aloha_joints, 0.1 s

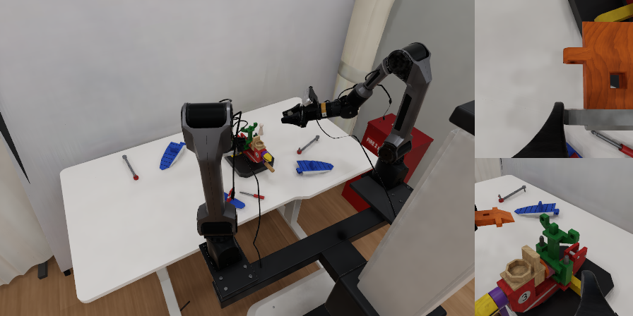R joints 9 95 -27 -50 -52 19, 333 -116 215, 61 72 -35, 76 -64 1, 35. L joints -26 91 -44 -6 20 -4, 303 148 159, 36 -23 -91, -30 -95 13, 74. Camera -392 449 840, 66 -33 -68, -45 -89 0
[-0.459, 1.590, -0.768, -0.110, 0.355, -0.076, 0.74, 0.154, 1.666, -0.476, -0.870, -0.913, 0.335, 0.35]

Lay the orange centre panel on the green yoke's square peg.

[-0.519, 1.424, -0.910, -0.026, 0.702, -0.240, 0.63, 0.152, 1.650, -0.458, -0.860, -0.912, 0.328, 0.33]
